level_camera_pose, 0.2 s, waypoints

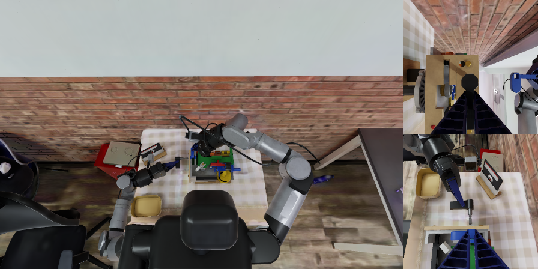R -44 926 385, -68 74 0, -2 -2 100, 8. L -132 1059 363, 87 0 49, -1 -100 1, 10. Camera 1296, 0 89 45, 100 0 0
R489732346432574500498498600008 L467765341587500549499400501010

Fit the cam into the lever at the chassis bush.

R489735346433574500498498600000 L467765341587500549500400501003
